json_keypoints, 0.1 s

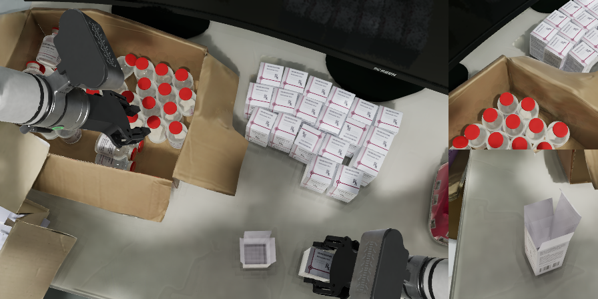R 222 -128 60, 19 54 -82, 94 -34 0, 51. L 436 144 166, 18 -43 -88, -92 -40 0, 32. Camera 164 24 882, 30 -1 -96, -5 -100 0
{"right": {"points": [199.5, -192.1, 158.3, 189.1, -115.5, 60.0, 255.8, -139.6, 59.7]}, "left": {"points": [413.6, 195.3, 271.7, 412.0, 133.4, 165.7, 459.4, 154.1, 165.5]}}

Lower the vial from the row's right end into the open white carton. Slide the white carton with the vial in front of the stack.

{"right": {"points": [199.5, -192.3, 158.2, 187.9, -115.1, 59.8, 257.1, -140.3, 59.5]}, "left": {"points": [413.6, 195.3, 271.7, 412.1, 133.7, 165.6, 459.2, 154.3, 165.4]}}
